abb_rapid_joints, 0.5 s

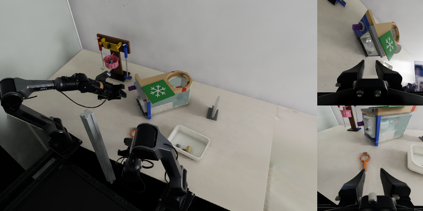R joints 108 107 -22 91 -61 -9, 124 -50 58, 81 32 -50, 35 -94 -3, 39. L joints -29 69 -42 -1 24 -59, 268 106 200, 57 -41 -72, 21 -77 60, 29. Camera -352 -370 993, 60 27 -75, 41 -91 0
T_ROB_R: MoveAbsJ [107.7,106.5,-22.1,91.4,-61.4,-9.2], vmax, fine, tool0;
T_ROB_R: g_MoveTo 39.0;
T_ROB_L: MoveAbsJ [-28.7,69.2,-42.2,-1.3,24.4,-58.6], vmax, fine, tool0;
T_ROB_L: g_MoveTo 29.2;

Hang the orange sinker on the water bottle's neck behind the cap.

T_ROB_R: MoveAbsJ [113.4,110.2,-26.1,97.2,-62.6,-11.1], vmax, fine, tool0;
T_ROB_R: g_MoveTo 38.1;
T_ROB_L: MoveAbsJ [-28.1,68.3,-41.6,-2.4,24.2,-57.9], vmax, fine, tool0;
T_ROB_L: g_MoveTo 30.4;
